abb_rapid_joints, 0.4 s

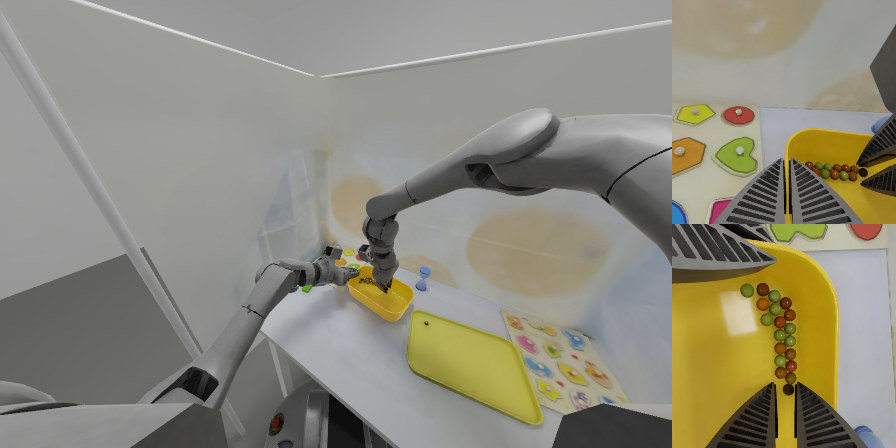R joints 39 -13 -139 -83 126 -52 -25, 421 -175 23, 25 -23 -94, 69 -64 34, 19. L joints 57 13 20 -102 -14 50 -25, 479 -62 53, 57 -66 -49, -68 -71 17, 4. Base. Camera -126 24 592, 89 0 -46, 0 -100 0
T_ROB_R: MoveAbsJ [39.0,-13.3,-138.5,-82.9,126.4,-52.0,-24.8], vmax, fine, tool0;
T_ROB_R: g_MoveTo 18.7;
T_ROB_L: MoveAbsJ [57.3,12.9,19.7,-102.3,-13.9,50.4,-25.1], vmax, fine, tool0;
T_ROB_L: g_MoveTo 3.8;
Set_base [0.0,0.0,0.0];

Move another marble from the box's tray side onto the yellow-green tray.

T_ROB_R: MoveAbsJ [39.0,-13.0,-138.6,-82.9,126.4,-51.9,-25.2], vmax, fine, tool0;
T_ROB_R: g_MoveTo 13.5;
T_ROB_L: g_MoveTo 0.0;
Set_base [-0.2,-0.1,0.0];
